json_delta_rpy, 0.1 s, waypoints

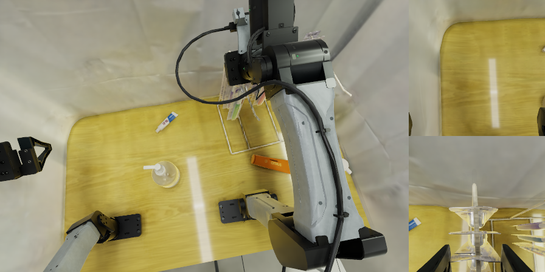R 344 -213 317, 63 6 -78, 10 -100 0, 41. L 191 279 327, 50 3 -86, 3 -100 -2, 98. Camera 39 -88 723, 32 -4 -95, -14 -99 -1

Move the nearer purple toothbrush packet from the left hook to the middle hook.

{"right": {"position": {"x": 0.9, "y": -0.1, "z": 7.2}, "rotation": {"roll": -0.1, "pitch": -0.7, "yaw": 0.0}, "grip": 0.38}}
